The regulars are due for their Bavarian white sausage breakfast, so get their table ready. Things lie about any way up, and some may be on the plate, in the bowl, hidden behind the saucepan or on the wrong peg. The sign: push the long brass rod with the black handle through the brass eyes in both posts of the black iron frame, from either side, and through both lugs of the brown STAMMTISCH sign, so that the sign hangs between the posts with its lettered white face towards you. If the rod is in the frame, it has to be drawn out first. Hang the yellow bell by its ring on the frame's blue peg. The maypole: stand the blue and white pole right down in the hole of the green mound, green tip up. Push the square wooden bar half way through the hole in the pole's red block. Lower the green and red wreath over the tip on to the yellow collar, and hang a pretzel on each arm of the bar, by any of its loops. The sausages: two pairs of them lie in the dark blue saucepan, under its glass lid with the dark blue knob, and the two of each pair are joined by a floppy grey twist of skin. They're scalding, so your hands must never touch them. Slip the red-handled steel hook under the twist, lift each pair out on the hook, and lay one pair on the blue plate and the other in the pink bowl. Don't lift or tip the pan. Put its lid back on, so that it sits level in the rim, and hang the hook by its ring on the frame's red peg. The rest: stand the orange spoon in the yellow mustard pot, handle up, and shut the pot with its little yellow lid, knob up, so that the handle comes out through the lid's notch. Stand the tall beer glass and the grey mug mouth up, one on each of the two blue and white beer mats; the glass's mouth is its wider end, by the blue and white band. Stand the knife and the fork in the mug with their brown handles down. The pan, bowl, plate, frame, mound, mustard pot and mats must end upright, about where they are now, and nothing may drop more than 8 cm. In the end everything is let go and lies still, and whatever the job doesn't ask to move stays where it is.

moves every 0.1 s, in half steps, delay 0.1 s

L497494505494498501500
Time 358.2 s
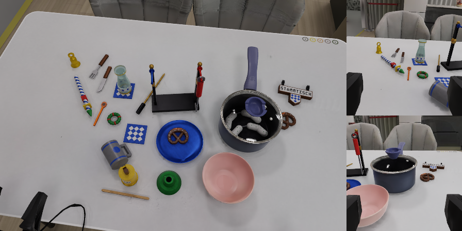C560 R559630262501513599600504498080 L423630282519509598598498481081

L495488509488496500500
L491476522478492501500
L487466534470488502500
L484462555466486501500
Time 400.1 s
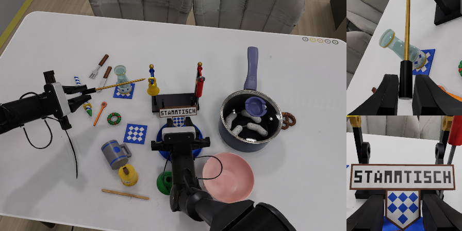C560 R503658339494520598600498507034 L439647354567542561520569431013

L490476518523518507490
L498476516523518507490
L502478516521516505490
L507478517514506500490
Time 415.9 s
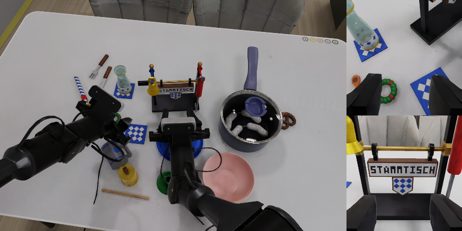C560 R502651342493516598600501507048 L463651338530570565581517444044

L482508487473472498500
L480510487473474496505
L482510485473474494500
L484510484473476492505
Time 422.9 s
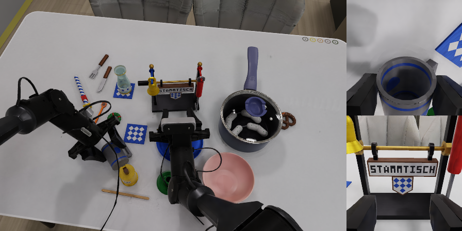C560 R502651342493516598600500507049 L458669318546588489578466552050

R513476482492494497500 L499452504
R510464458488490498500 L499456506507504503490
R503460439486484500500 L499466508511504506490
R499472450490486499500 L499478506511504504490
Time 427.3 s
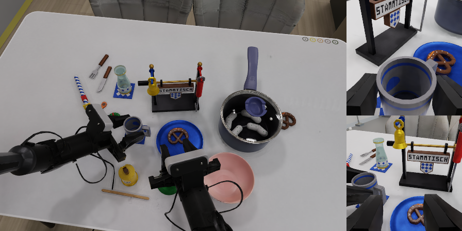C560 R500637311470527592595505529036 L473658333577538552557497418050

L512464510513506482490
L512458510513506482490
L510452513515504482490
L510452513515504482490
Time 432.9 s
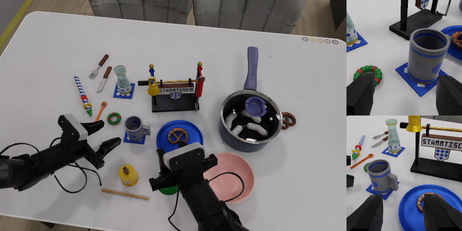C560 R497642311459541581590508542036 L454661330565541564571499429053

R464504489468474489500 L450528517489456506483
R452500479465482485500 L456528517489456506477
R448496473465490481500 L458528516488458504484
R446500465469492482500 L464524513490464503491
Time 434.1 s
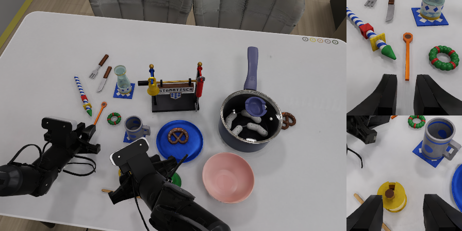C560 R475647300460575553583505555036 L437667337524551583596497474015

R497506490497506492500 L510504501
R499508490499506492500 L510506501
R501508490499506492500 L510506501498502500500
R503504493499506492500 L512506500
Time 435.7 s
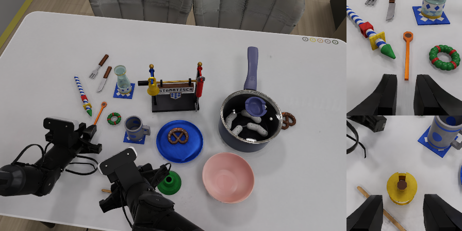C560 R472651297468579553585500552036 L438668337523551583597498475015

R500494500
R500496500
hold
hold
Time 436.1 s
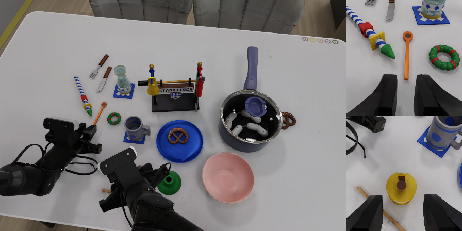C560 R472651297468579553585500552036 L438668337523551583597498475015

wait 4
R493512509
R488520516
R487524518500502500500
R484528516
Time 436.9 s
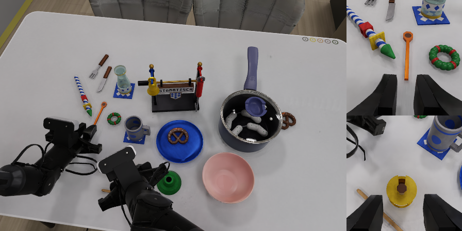C560 R472651298468578553586499552036 L438668337523551583597498475015

R486526514498502500500
R486522512
R488520512
R490520512498502500500
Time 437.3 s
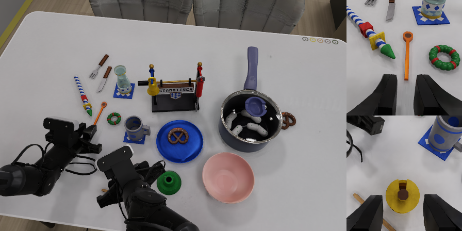C560 R470654300470579553586499551036 L438668337523551583597498475015

R490518512
R492518511
R495514509
R497510507
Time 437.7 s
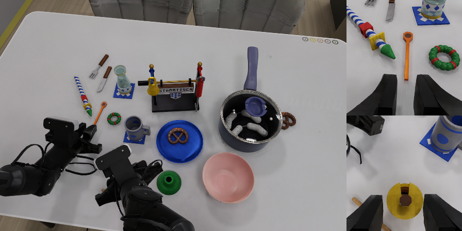C560 R469657301470579553587499550036 L438668338523551583597498475015

R497506507
R497504507
R499504506500500500465
R499504504500500500465
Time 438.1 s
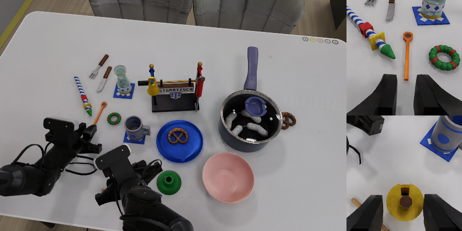C560 R469657301470579553587499550028 L438668338523551583597498475015

R500504502500500500481
R498502500500500500490
R500502500500500500490
R500502500500500500490
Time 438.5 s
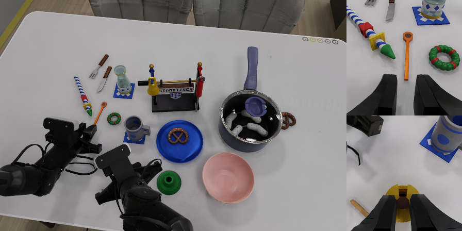C560 R469657302470579553587499550011 L438668338523551583597498475015

hold
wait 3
L504508514
L507514523
L508514527
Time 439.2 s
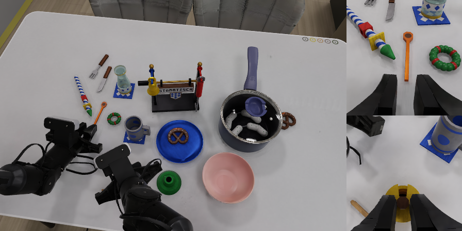C560 R468657302470579553587499550011 L438669339523551583597498475015

L508512525502502500500
L507510521
L507508517
L507506517
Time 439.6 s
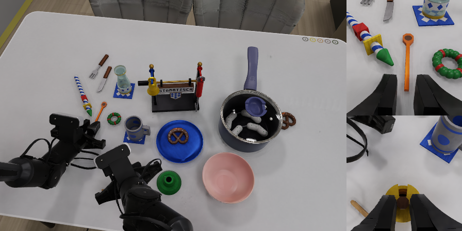C560 R468657302470579553587499550011 L439671342523551583597498474015

L506506515
L508504513
L506506511
L505506505
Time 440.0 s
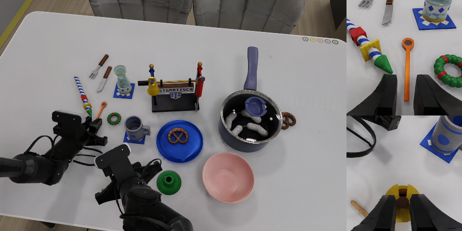C560 R468657302470579553587499550011 L440672345523550583597498474015

L502506502
L502506498
L502506498
L502506498
L501506496
L501506496
L501506496
L501506496498500502485
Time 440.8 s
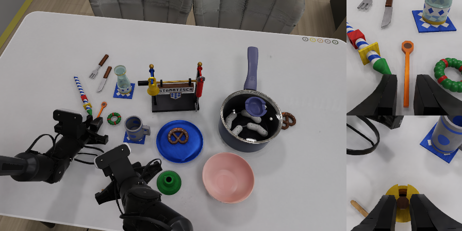C560 R468657302470579553587499550011 L440672346524549584596498474015

L501506496498500502485
L495506497
L495506497
L496506499
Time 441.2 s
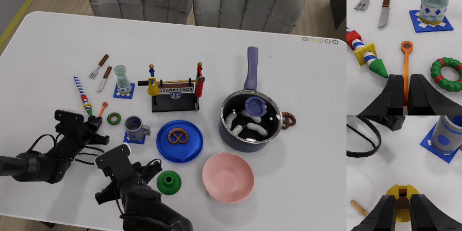C560 R468657302470579553587499550011 L441672346524549584596499473004

L496506499
L496504499
L496504499
L496504499
L498504498
L498504498
L498504498
L500504498
L498504498
L498504498
L500504498
L500504498
hold
L500504498
hold
R500488500 L500492498
R500478502 L500482498
R502464502 L500470498
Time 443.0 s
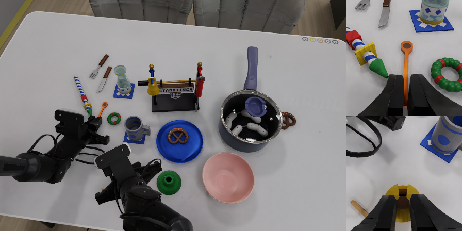C560 R468657302470579553587499550011 L441672346524550583596499473004

R503452504 L500454500
R522444511502504502490 L506450499503506506497
R537440519505508505490 L514446496508512511497
R559444528505512505490 L522438497513518518497
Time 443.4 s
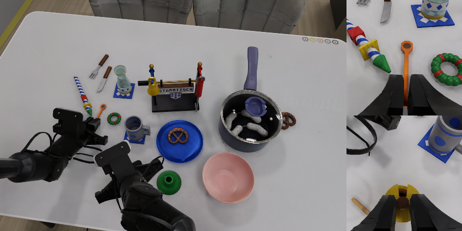C560 R470654302471580552587499550011 L440671344522556580596501473004

R573452530505514505490 L528430496515522522497
R573460530505514503490 L530430498515522520497
R573460528505514505490 L530432498515522518497
R573460528505514505490 L530432498515522518497
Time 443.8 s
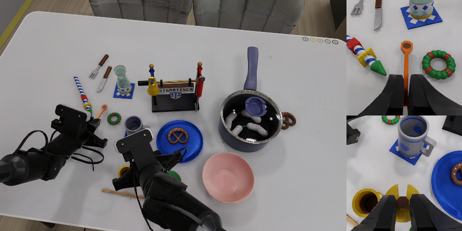C560 R482648307474579556591499542011 L441666341522559578592513464004

R575460529505514505490 L532430499517522520497
R554466524505510505490 L529436504516520516497
R554466522507510505490 L529434504518520513497
R560464522507512505490 L529430504516518514497
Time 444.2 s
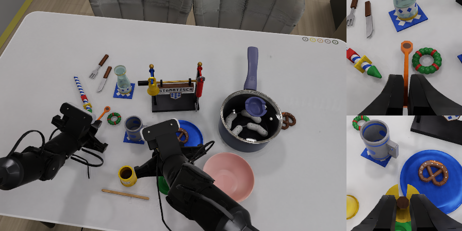C560 R494644311479578559594499534011 L444662338523562575586523454004

R570460524507514507490 L533426503516522516497
R556466522507510505490 L529434506518518513497
R556466520507510505490 L527432504516520514497
R560466522509512507490 L531426502517524518497
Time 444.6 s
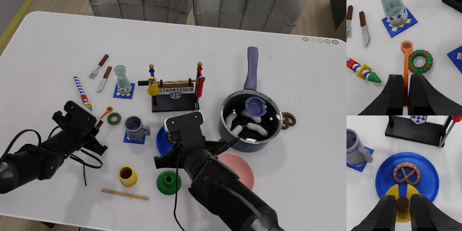C560 R506640314483577562596500527011 L446658336524564573578532447004

R558466520509512507490 L531426502517522518497
R554468520509510505490 L534422497517528522497
R552468521507510505490 L533420491516532526497
R539474518507508505490 L534420487514532528497
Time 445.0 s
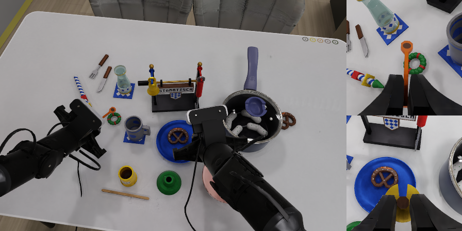C560 R517637317488575565598500519011 L449652334525566571566542438004

R526478514507504505490 L536422485515536530497
R509484509505502503490 L536430483513538530497
R499484506505498503490 L536436481513538530497
R495486505505498503490 L536442481510540529497
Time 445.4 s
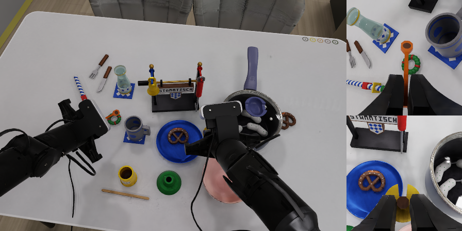C560 R522635318490574566599500515011 L452645329526571566543553427004

R495486507505498503490 L533448479508538525497
R493486507505498505490 L533452479508538525497
R493486507505498505490 L533458477506538525497
R493488505505498503490 L529462478506538525497
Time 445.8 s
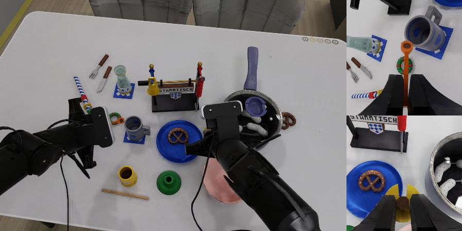C560 R522635318489574566599500516011 L456641324526576559516557419004

R495490505 L527466478504538526497
R497492505 L525470478503538524497
R496494503 L527472478503538522497
R498494502 L525474478503540522497
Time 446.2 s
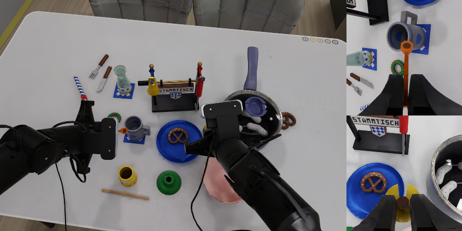C560 R522634319488573567599501516011 L458639319525582551488555417004

R498496502 L523476478503540522497
L521476479501540522497
L519478479502538524497
L517482479500538524497
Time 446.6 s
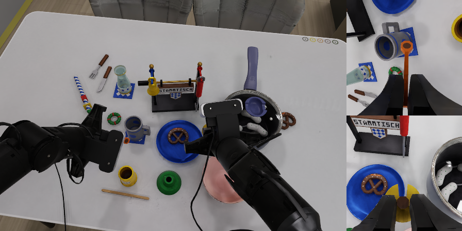C560 R522634319488573567599501516011 L461638315524587543462549422004

L515486478500540524497
L511490480498540527497
L511492478498540527497
L509494478498540527497
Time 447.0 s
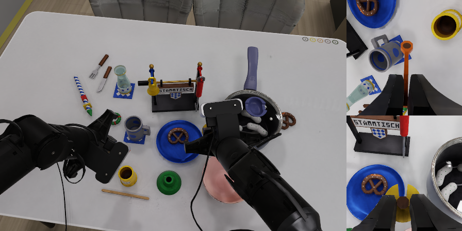C560 R522633319488573567599501516011 L463637310521591536440541431004

L507494479496540529497
L507494479496540529497
L505496477496540529497
L501496480496536525497
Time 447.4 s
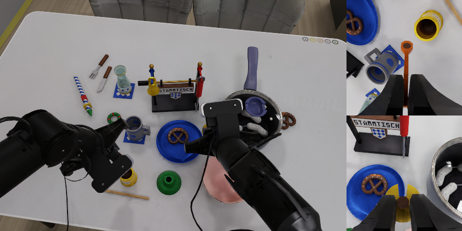C560 R522633319488573567599501516011 L464636307515595529421529446004

L499496482497530523497
L500496486499524520497
L498498488498520516497
L497506494500512512497
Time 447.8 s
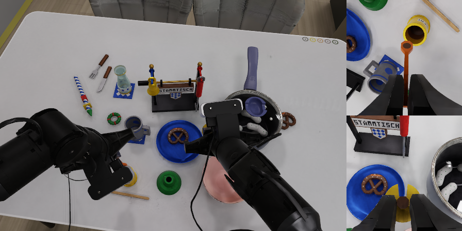C560 R522633319488573567599501516011 L465636304510596524411520460004

L497512496499506508497
L500516498
L500520498
L498518498
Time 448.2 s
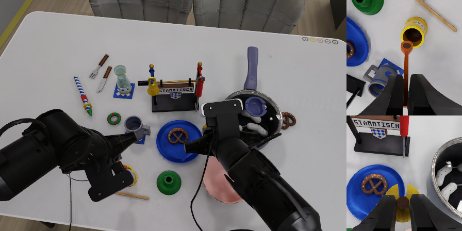C560 R522633319488573568599501516011 L466637303509597523409517463004

L498518498503500504497
L498518498
L496516499
L496510501
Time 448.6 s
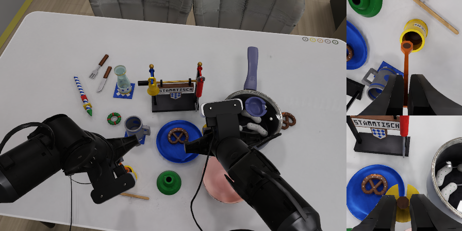C560 R522633319488573568599501516011 L466640303509597524408518464004

L496506501
L496504499
L496504499
L496504499
